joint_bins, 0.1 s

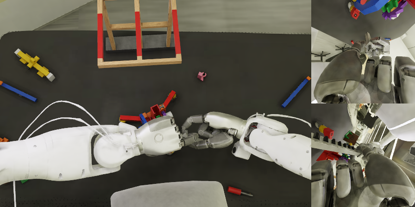R joints 89 -51 -34 95 -46 -2 34, 360 -49 147, -44 84 -33, -90 -37 24, 13, tips -45 -80 193, -43 -100 194, -28 -73 100, -8 -77 94, 10 -85 84. L joints 101 -45 -34 116 -128 -23 -10, 357 -34 167, 31 -48 -82, 37 -74 56, 33, tips -51 71 195, -49 113 193, -28 77 99, -7 79 94, 11 85 83. Camera 170 35 1015, 32 1 -95, 2 -100 0

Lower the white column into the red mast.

128 128 128 128 128 128 128 0 128 128 128 128 128 128 128 128 128 128 128 128 128 128 128 127 129 128 127 128 128 127 97 128 128 128 128 128 128 128 128 128 128 128 128 128 128 128
